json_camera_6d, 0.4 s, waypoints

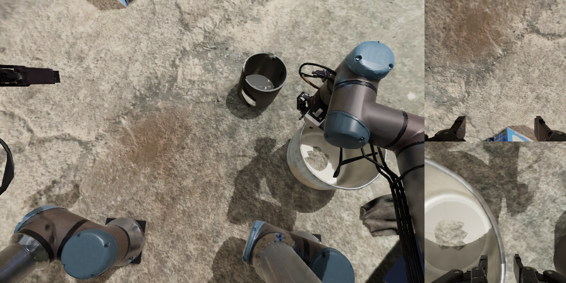R 304 -67 707, 4 27 96, -72 -66 21, 37. L -356 -132 453, 7 -26 96, -100 -3 7, 87. Camera 830, -2 -26 -96
{"right": {"position": [0.304, -0.067, 0.707], "rotation": [-0.697, 0.697, -0.166, -0.716, -0.665, 0.214], "gripper": 0.037}, "left": {"position": [-0.356, -0.132, 0.453], "rotation": [-0.013, 0.965, 0.263, -0.997, -0.031, 0.066], "gripper": 0.087}}

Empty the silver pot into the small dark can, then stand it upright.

{"right": {"position": [0.279, -0.170, 0.639], "rotation": [-0.698, 0.696, -0.170, -0.716, -0.666, 0.209], "gripper": 0.049}, "left": {"position": [-0.356, -0.132, 0.453], "rotation": [-0.013, 0.965, 0.263, -0.997, -0.031, 0.066], "gripper": 0.087}}
